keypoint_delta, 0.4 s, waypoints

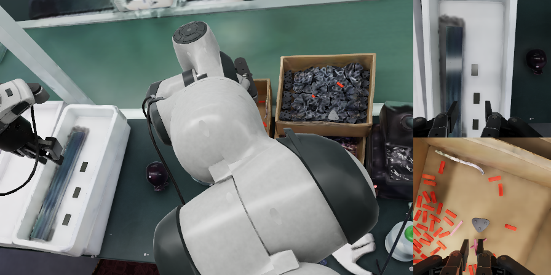R -155 838 507, 1 100 0, 23 0 -97, 16. L -529 646 355, 0 100 0, 98 0 -18, 40. Camera 866, -22 85 48, 97 25 0

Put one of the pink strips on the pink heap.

R504505501499499499499499499 L500500500496500500505500499
